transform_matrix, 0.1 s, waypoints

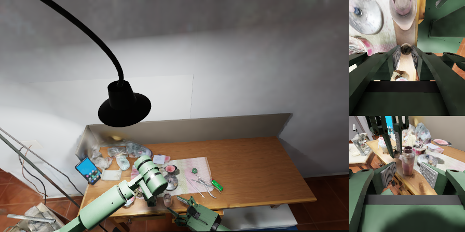R 370 6 79, 54 67 -50, 78 -63 0, 57. L 394 106 66, 0 0 -100, -100 -3 0, 25. Base. Camera 111 -1 903, 71 0 -70, -1 -100 -1
right matrix: 0.313 0.780 0.542 0.370 0.392 -0.626 0.674 0.006 0.865 0.001 -0.502 0.079; gripper: 0.057
left matrix: 0.026 -1.000 0.002 0.394 -1.000 -0.026 0.000 0.106 0.000 -0.002 -1.000 0.066; gripper: 0.025
base: 0.000 0.000 0.000

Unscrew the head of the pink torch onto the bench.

right matrix: 0.315 0.778 0.544 0.371 0.391 -0.629 0.672 0.006 0.865 0.001 -0.502 0.079; gripper: 0.058
left matrix: 0.025 -1.000 0.001 0.394 -1.000 -0.025 0.001 0.108 -0.001 -0.001 -1.000 0.050; gripper: 0.019
